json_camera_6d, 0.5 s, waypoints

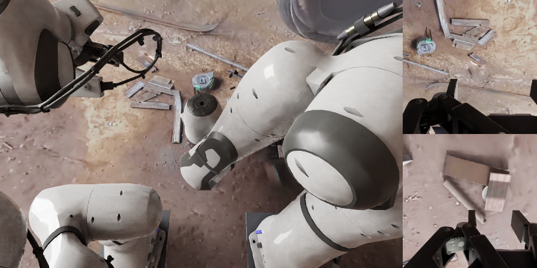R 4 86 934, 1 45 90, -39 82 -41, 50. L -247 -173 684, 4 -2 100, -100 -5 4, 89. Camera 969, -2 -46 -89
{"right": {"position": [0.004, 0.086, 0.934], "rotation": [0.919, 0.350, -0.181, -0.394, 0.824, -0.407], "gripper": 0.050}, "left": {"position": [-0.247, -0.173, 0.684], "rotation": [-0.047, 0.999, 0.017, -0.998, -0.048, 0.043], "gripper": 0.089}}

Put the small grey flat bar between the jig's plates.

{"right": {"position": [-0.009, 0.112, 0.954], "rotation": [0.882, 0.413, -0.227, -0.471, 0.787, -0.398], "gripper": 0.050}, "left": {"position": [-0.247, -0.173, 0.684], "rotation": [-0.048, 0.999, 0.017, -0.998, -0.048, 0.043], "gripper": 0.089}}
